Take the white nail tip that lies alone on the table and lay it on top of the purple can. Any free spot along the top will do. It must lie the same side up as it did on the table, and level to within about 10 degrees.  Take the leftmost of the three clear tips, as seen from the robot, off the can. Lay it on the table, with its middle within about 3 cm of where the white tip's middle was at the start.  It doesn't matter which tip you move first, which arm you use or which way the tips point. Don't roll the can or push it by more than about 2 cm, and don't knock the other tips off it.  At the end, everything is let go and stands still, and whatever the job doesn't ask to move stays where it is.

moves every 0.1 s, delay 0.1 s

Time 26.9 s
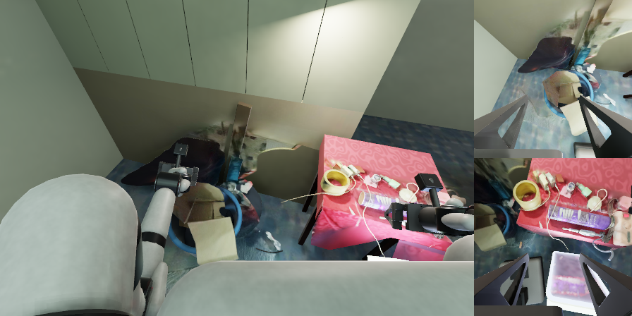C546 R616640323507584553599500488089e588601223 L445658382489566574598521496089e454604265

B518496500
B518497500
B519497500
B519497500
B519497500
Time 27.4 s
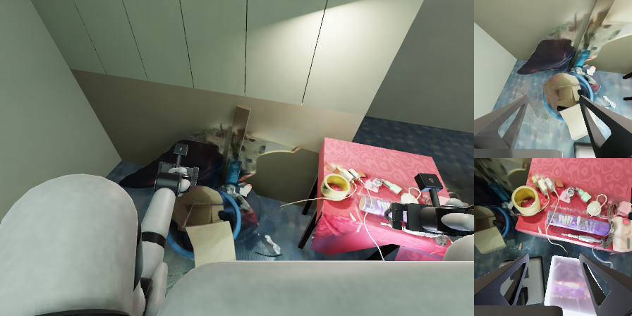C546 R616640323507584553599500488089e589601223 L445658382489566574598521496089e454604264

B518496500
B518496500
B518496500
B518496500
B518497500
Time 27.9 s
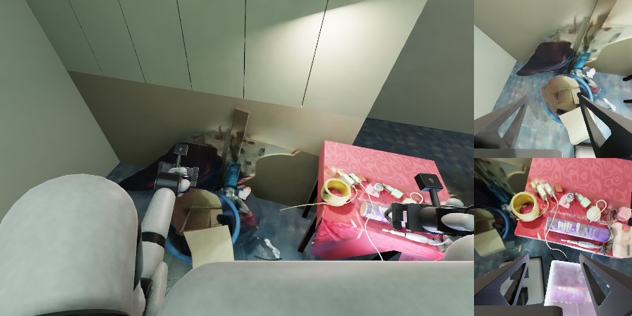C546 R616640323507584553599500488089e588601223 L445658382489566574598521496089e454604265

B518497500
B518497500
B513498500
B509499500
hold
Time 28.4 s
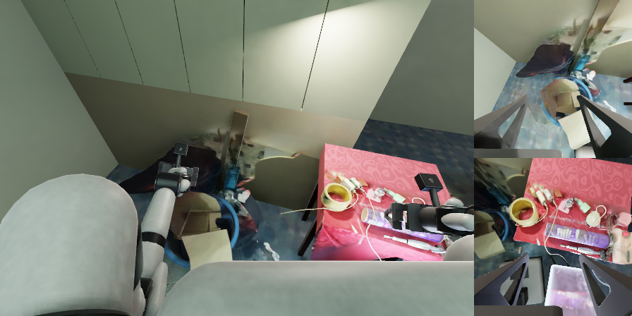C546 R616640323507584553599500488089e588601223 L445658382489566574598521496089e454604264

hold
hold
hold
hold
R495506503498496501460
R490512506497493501460
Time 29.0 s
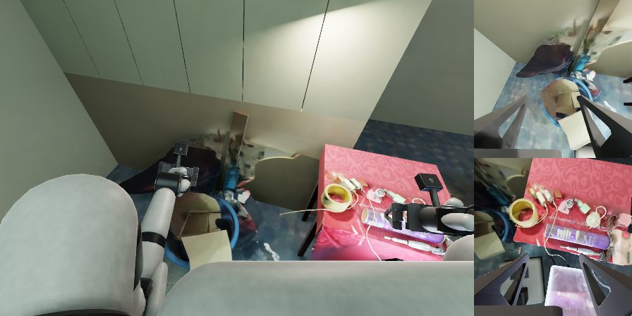C546 R616640323506585552599499489076e590601223 L445658382489566574598521496089e454604265

R482520510495488501460
R479522513495485500468
R485515512497488499485
R487514513497489499500
R482520514495487499500e523483521
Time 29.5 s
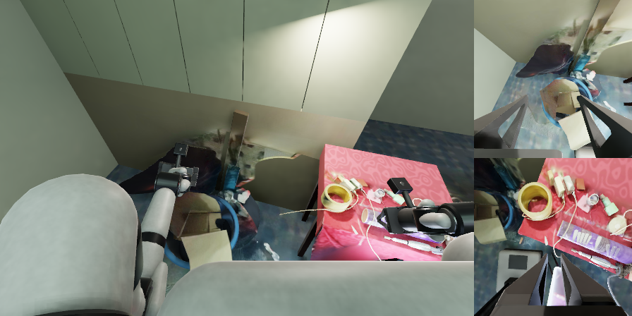C546 R607652327496589545600500509023e597596228 L445658382489566574598521496089e454604265

R484517512496488500500e520484520
R495516511495493498500
R497520510493495497500
R494521508493495498500
R500510509497497498500
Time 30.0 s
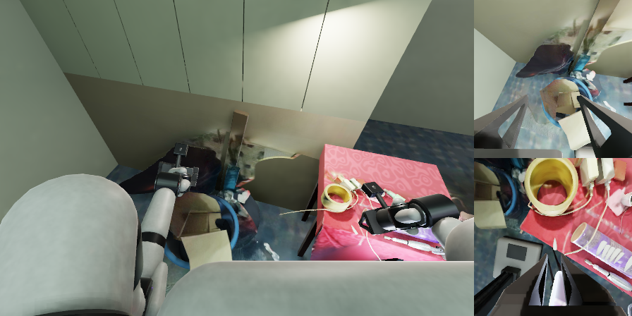C546 R600665330490594532597502523023e603592237 L445658382489566574598521496089e454604265

R503508509497499498500
R501509506496499498500
R501508505497500499500
R500505505498500499500
R499505504498500500500
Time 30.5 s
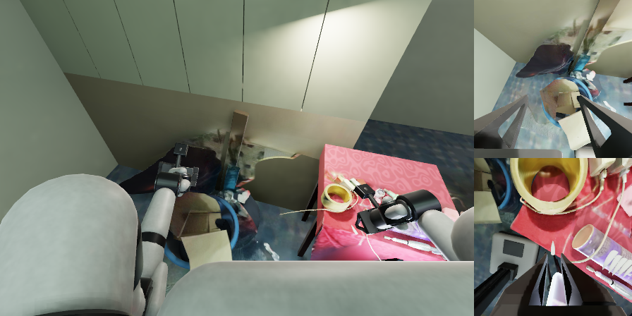C546 R602671331494596527597500524023e604592244 L445658382489566574598521496089e454604265

R498504503498500500500
R500503503498500500500
R499504503498500500500
R499504503498500500500
R498501503
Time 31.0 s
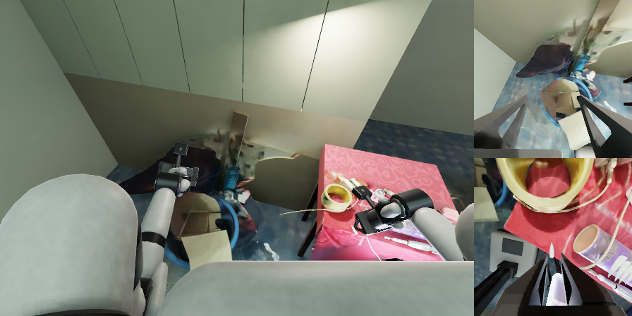C546 R602674332494597523597500523023e603592247 L445658382489566574598521496089e454604265

R498498503
R499498503
R498498502
R498498502
R498499501
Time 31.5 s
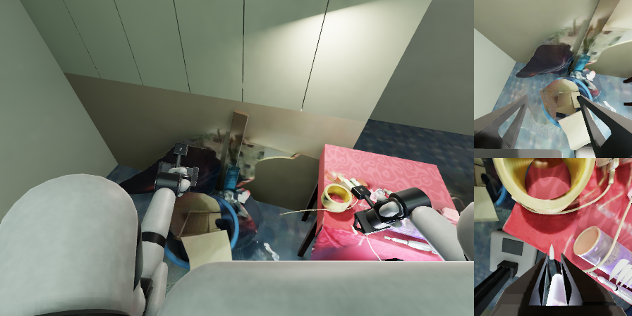C546 R602674332494597522597501523023e603592248 L445658382489566574598521496089e454604265

R499499501
hold
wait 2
R500502499498500499500
R500506498496500499500
R499508498496500499500
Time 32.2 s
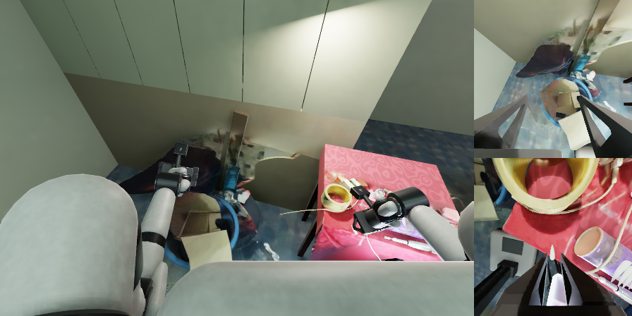C546 R601676332495598520597501524023e602592249 L445658382489566574598521496089e454604265

R499506499496500499500
R499504499497500499500
R499502500
R500502500499501499500
R500503499
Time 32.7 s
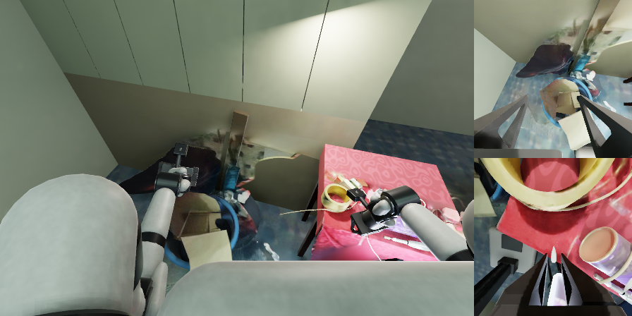C546 R601678331496599516597500523023e601592252 L445658382489566574598521496089e454604265

hold
R502500500
R501501501
R501502500
R501502500
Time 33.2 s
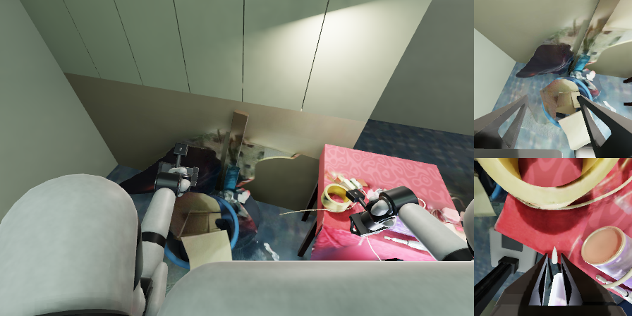C546 R601679331496599515597501523023e601592253 L445658382489566574598521496089e454604265

R501503499
R501504499
R501503498500500500495
R500500500500500500495 B500500500
R500500500500500500495
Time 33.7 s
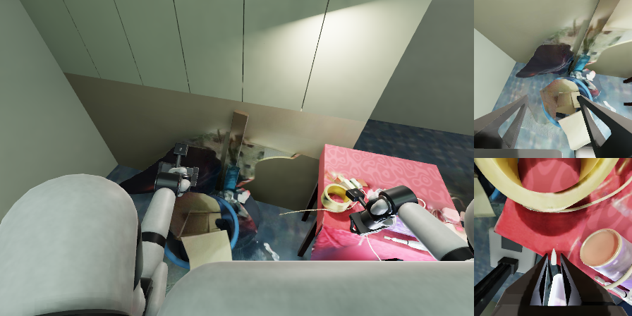C546 R601679332496599515597500523018e601592254 L445658382489566574598521496089e454604265

R500500499500500500495
R500500498500500500495
R500501498499500500495
R500500499500500500495
R499500498500500500495
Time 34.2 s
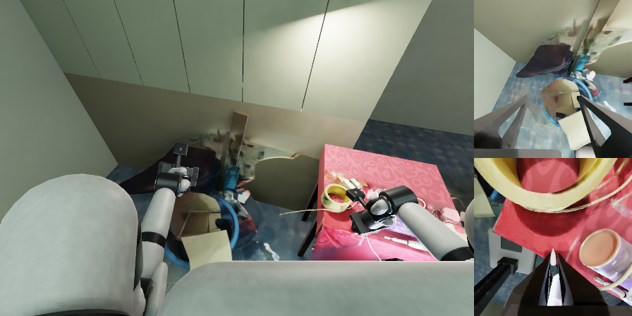C546 R601679332496599515597500523009e601592254 L445658382489566574598521496089e454604265

R500500499500500500495
R500500498500500500495
R500500499500500500495
R500498499500500500495
R500496499501500500509
R499492500502500501500
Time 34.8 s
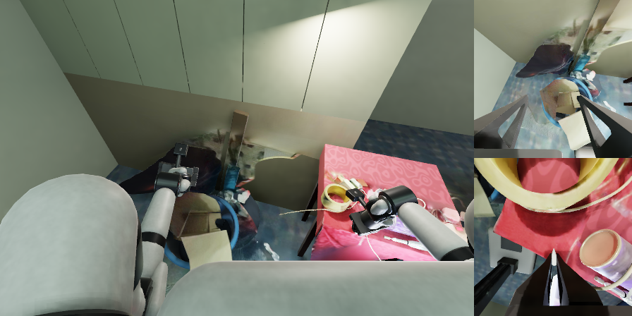C546 R600679332496599516597500524007e601592253 L445658382489566574598521496089e454604265

R501488501503501501500
R503487503503500500500
R502489501502500500500
R502493500
R502496500
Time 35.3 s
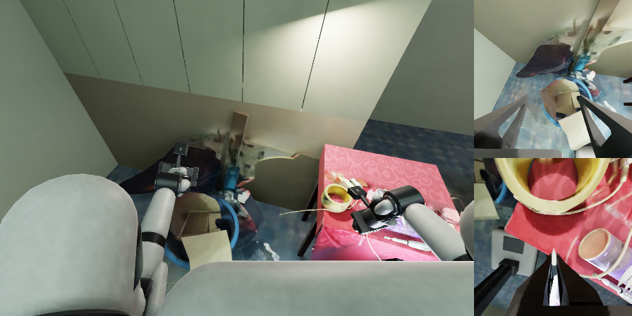C546 R600675332494598520597501524008e602592250 L445658382489566574598521496089e454604265

R502498501
R502498501
R501497501
R501497501
R501497501
R502498501
R501498501
R501498501
R500498501
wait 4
R500490500504500501500
R500481501508500501500
R501469498512500502500
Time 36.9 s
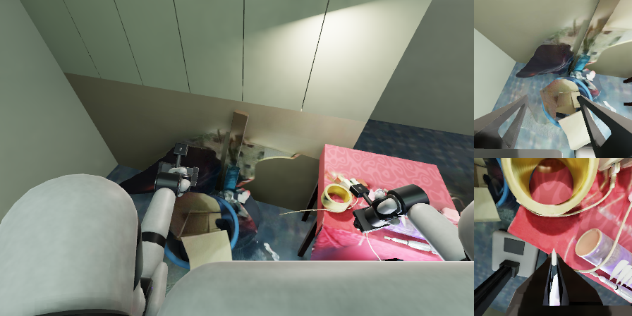C546 R601670334494596526597500523008e603592246 L445658382489566574598521496089e454604265

R498464495514500504500
R512473492509504502500
R524487489503508501500
R525493491500509501500
R527498493498509501500
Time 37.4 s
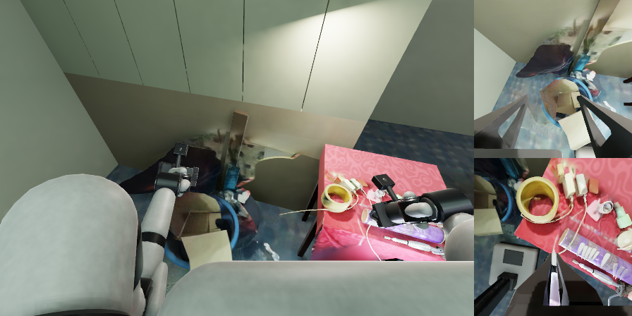C546 R610655333496591541599498514008e604592236 L445658382489566574598521496089e454604265

R530503493495511502500
R534503493494512501500
R532497500497511501500
R534497500497511501500
R534500497496511501500
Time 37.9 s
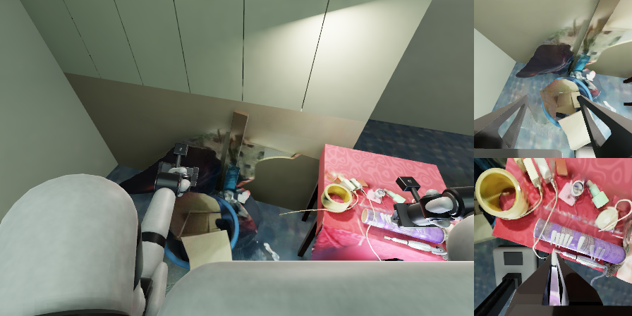C546 R626657329502594533600499495008e604592239 L445658382489566574598521496089e454604265

R532500498495511501500
R533499499496511502500
R532498500496511501500
R531500498496510502500
R529500499496509502500
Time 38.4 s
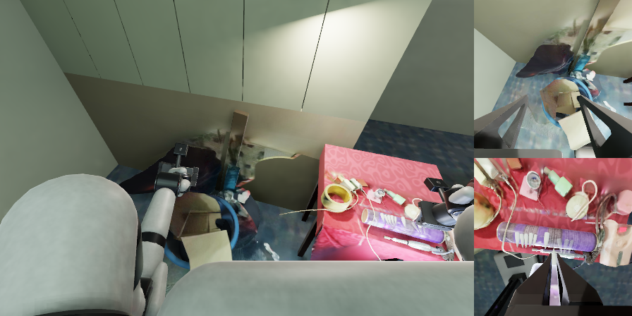C546 R643657327506597524597500475008e606588247 L445658382489566574598521496089e454604265

R525501499496507501500
R517499501498504501500
R514500502499502501500e508485512
R513504501498501501500
R513503500
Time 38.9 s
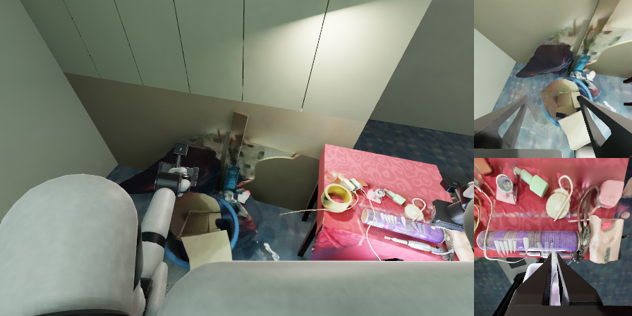C546 R652659325505598518594501467008e609583254 L445658382489566574598521496089e454604265

R512499503499501500500
R509500503
R506501502
R505502501499500500500
R506503500
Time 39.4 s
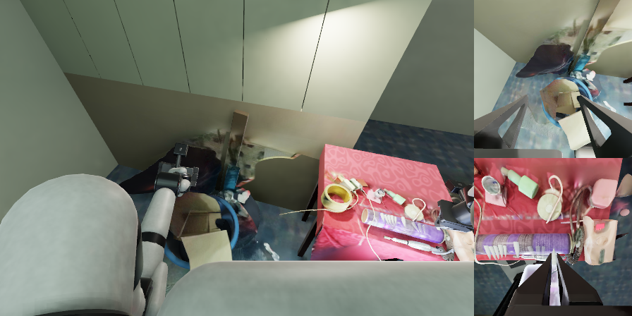C546 R657660326506598516594500466008e610579259 L445658382489566574598521496089e454604265

R506502502499499501500
R503500503
R501499502
hold
hold
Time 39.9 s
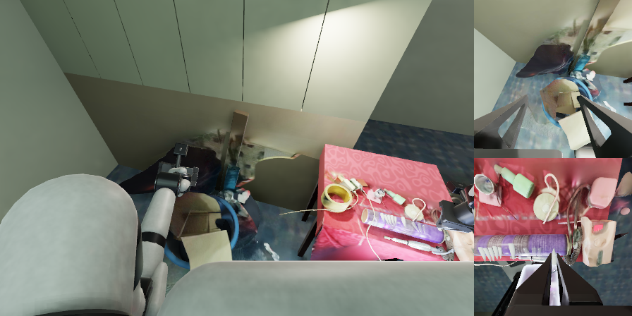C546 R658661326505599515594501466008e610578262 L445658382489566574598521496089e454604265

hold
hold
hold
hold
R500503500
R501507501
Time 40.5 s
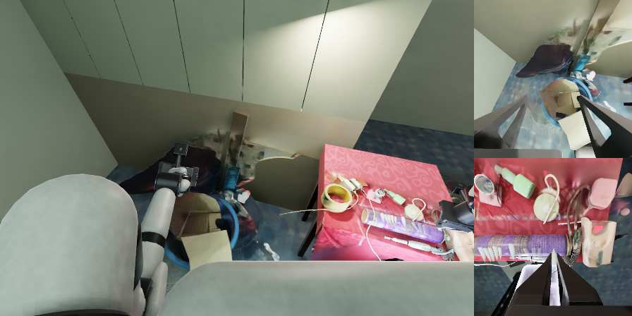C546 R659661326505599516594500467008e610577262 L445658382489566574598521496089e454604265

R500506501
R497505503
R497505503
R498506502
R497506501
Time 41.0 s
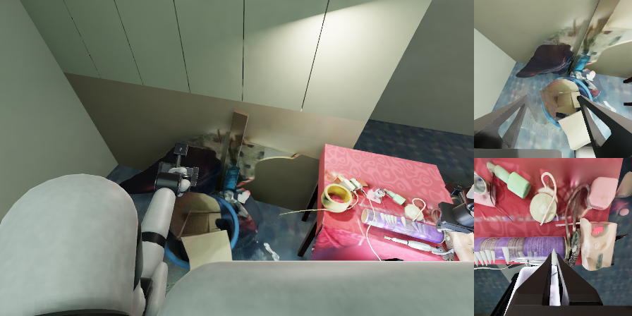C546 R660664326506599515594500466008e609577264 L445658382489566574598521496089e454604265

R498504502
R498503502
R498502502
R497502501
R497503501
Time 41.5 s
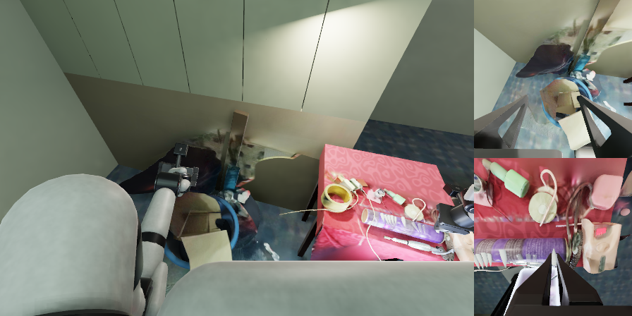C546 R660666326506599515594500466008e609577266 L445658382489566574598521496089e454604265

R498502501500500500514
R498501501500500500510
R498500501500500501505
R498500501
hold
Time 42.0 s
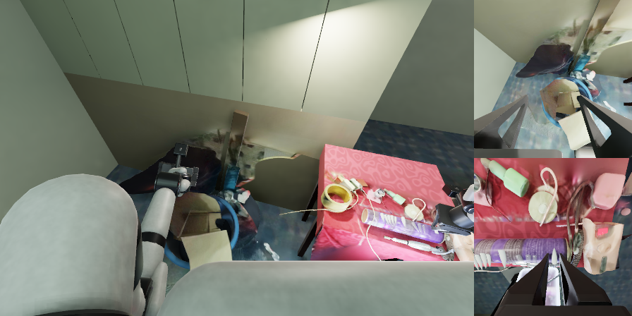C546 R659666326505599515594500466018e608577266 L445658382489566574598521496089e454604265

hold
hold
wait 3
R500494500
R500488500
R495484500499497500500
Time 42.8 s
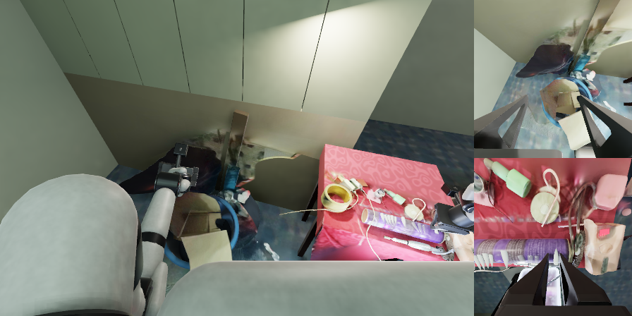C546 R658665328504599516595502468018e609577265 L445658382489566574598521496089e454604265

R494484498498495499500
R487491498498491499500
R481497499497488500500
R479501499497488500500
R481502499497490501500
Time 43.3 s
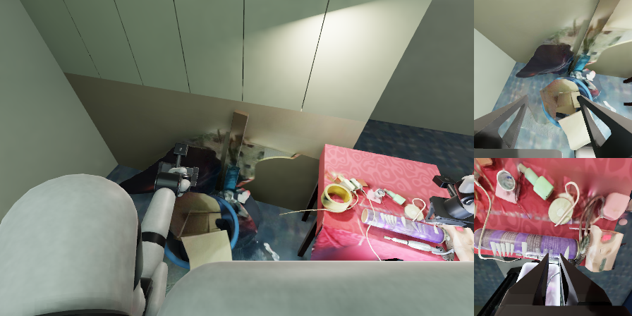C546 R650660330502599515599500484018e611576261 L445658382489566574598521496089e454604265

R489501498498494500500
R492500498498495500500
R492499500498494500500
R493500499498495500500
R496501501499497500500
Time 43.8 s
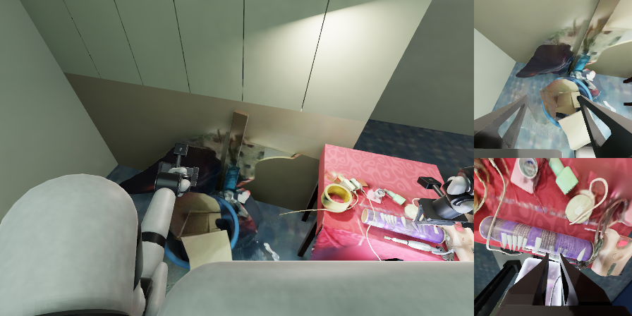C546 R644662329500599511600501493018e612575260 L445658382489566574598521496089e454604265

R500502502
R499505501
R499505499499499500500
R498505500
R500502501
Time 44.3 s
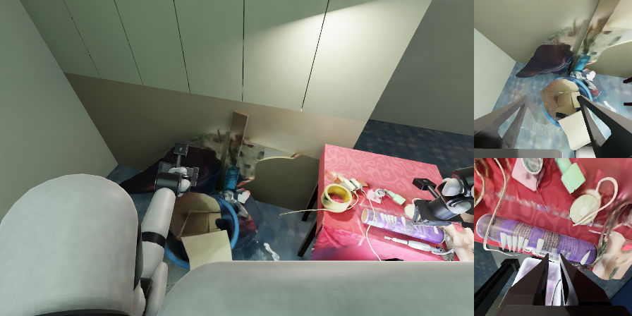C546 R644664330500600510600500496018e612575261 L445658382489566574598521496089e454604265

hold
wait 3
R500500500
R499501500
R498502500499499500500
R498503501499498500500
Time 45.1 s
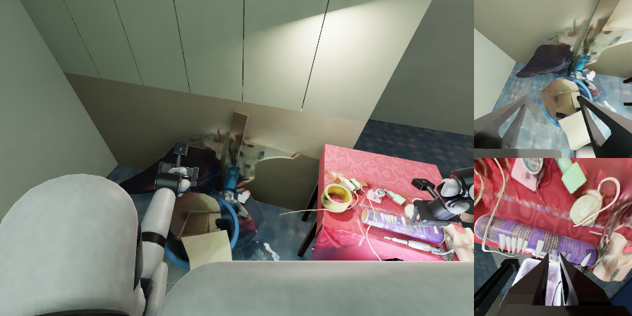C546 R644665330500600509600500497018e611575262 L445658382489566574598521496089e454604265

R498502501
R499500501500499500500
R500500501
R500501501
hold
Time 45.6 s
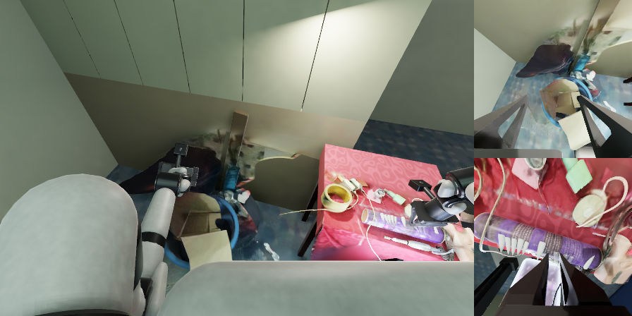C546 R643666330500600509600500498018e611576263 L445658382489566574598521496089e454604265

R500501500
R500501500
R499502500
R499502500
R500501500
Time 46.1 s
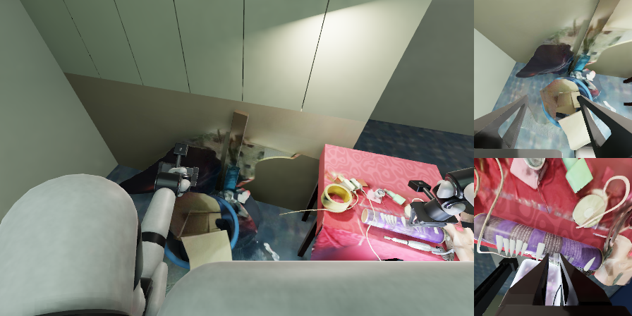C546 R643667330500600509600500498018e610576263 L445658382489566574598521496089e454604265

R500501499500499500495
R499501499500499500495
R499501498500500500495
R499501498500500500495
R500500498500500500495
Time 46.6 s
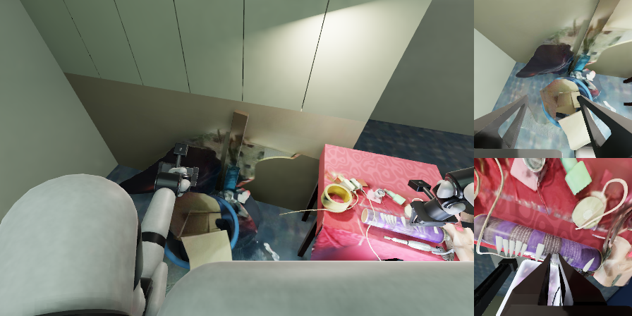C546 R644667331500600510600500499009e610576263 L445658382489566574598521496089e454604265

R499501498500500500495
R499501499500500500495
R499501498499500500495
R500501498499501500509
hold
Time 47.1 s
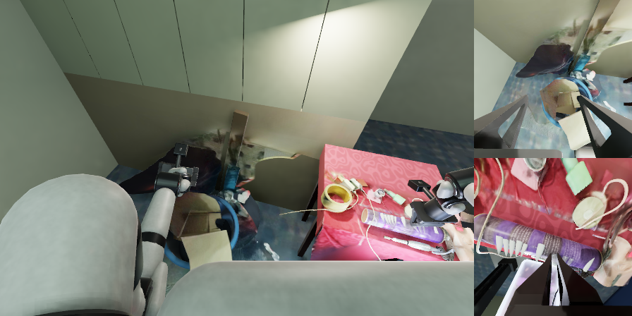C546 R644667331500600510600500499008e610576263 L445658382489566574598521496089e454604265

hold
hold
hold
R500488501502500500500
R500477501505500500500
R489474501506499499500
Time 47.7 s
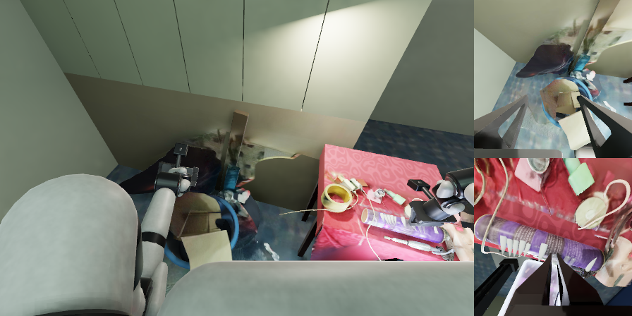C546 R641664331498599513600502499008e611577260 L445658382489566574598521496089e454604265

R482477501506499498500
R472486501505499500500
R469496499504499500500
R466500502504499500500
R461500505505498501500
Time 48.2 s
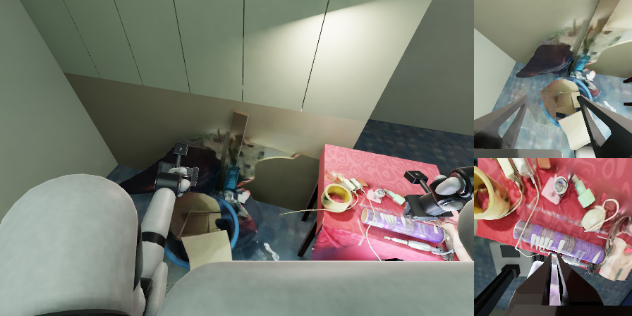C546 R629657333501597523600499501008e611582250 L445658382489566574598521496089e454604265

R476499504503499501500
R478498504503500500500
R472497506504500499500
R460498508505499501500
R475499503503499501500e494506497
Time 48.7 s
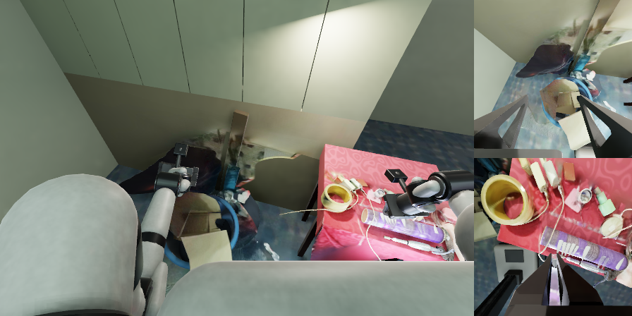C546 R614657336500595530600499502008e605590247 L445658382489566574598521496089e454604265

R477501504502499501500e494505499
R474501506503499499500
R463502509504499500500
R473514505498499500500
R488524501493499499500
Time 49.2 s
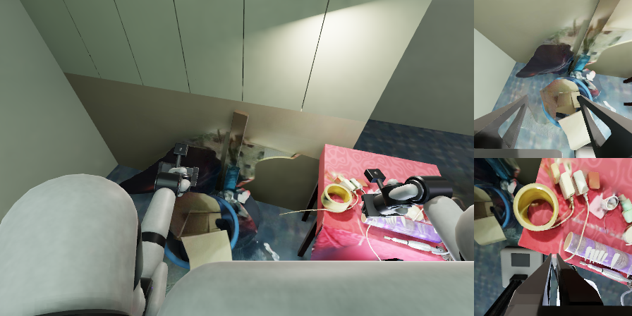C546 R599661337497595532600502504008e599595247 L445658382489566574598521496089e454604265

R499522503493500498500
R502509508497500498500
R501506508497500499500
R502508506497500499500
R502507505497500499500
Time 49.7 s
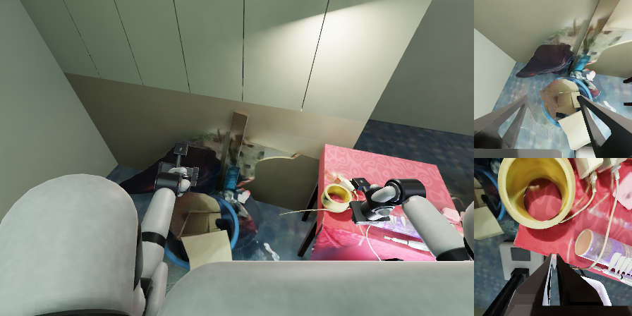C546 R599671336499598521600500503008e597596253 L445658382489566574598521496089e454604265

R501504505
R500502506499499500500
R500502505499499500500
R501502505498499500500
R501502505
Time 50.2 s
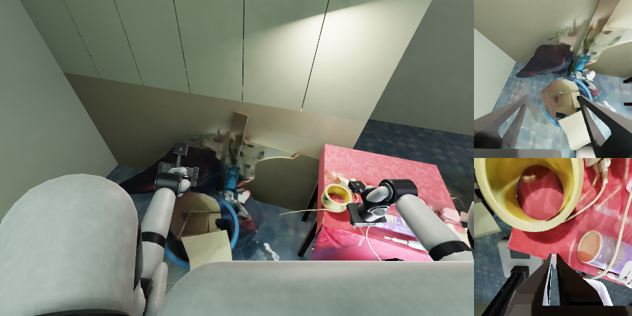C546 R599675336499599516600500503008e596595257 L445658382489566574598521496089e454604265

R501501506499500500500e496500507
R501499505
R499497505
R501495504
R502495503
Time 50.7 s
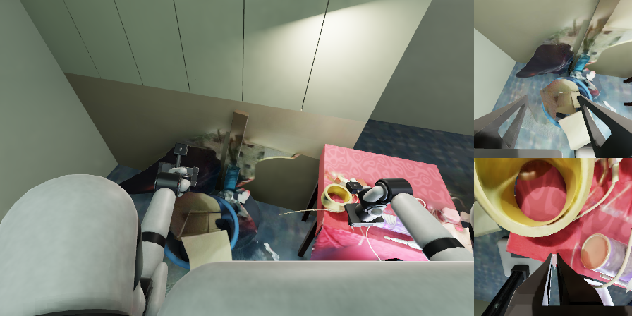C546 R598677337499599515600501503008e595595259 L445658382489566574598521496089e454604265

R502495504
R503496503
R502496504
R502497502
R501498501
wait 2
R501502500
R501505500499500500500
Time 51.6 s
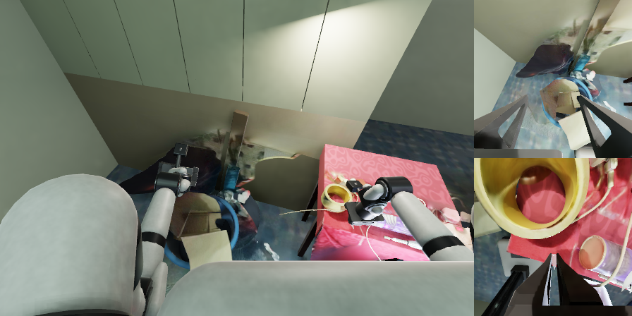C546 R599676338499599515600501503008e595595259 L445658382489566574598521496089e454604265

R500507499498500500500
R497505501
R495504502499499500500
R496504501
R496503501
